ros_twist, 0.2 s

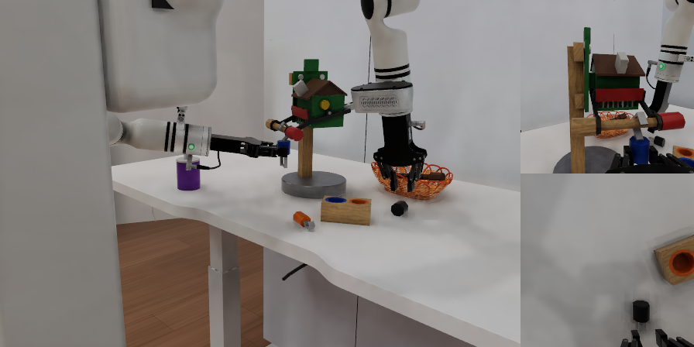R 425 -195 57, 22 -5 -97, -17 98 -9, 25. L 312 10 105, 79 -60 -15, -60 -80 0, 25. Camera -362 -607 282, 69 68 -24, 70 -71 0

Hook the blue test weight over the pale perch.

right_twist: {linear: {x: 0.000, y: 0.000, z: 0.000}, angular: {x: 0.00, y: 0.00, z: 0.00}}
right_gripper: {position: 0.025}
left_twist: {linear: {x: 0.006, y: -0.005, z: -0.016}, angular: {x: 0.00, y: 0.00, z: 0.00}}
left_gripper: {position: 0.000}
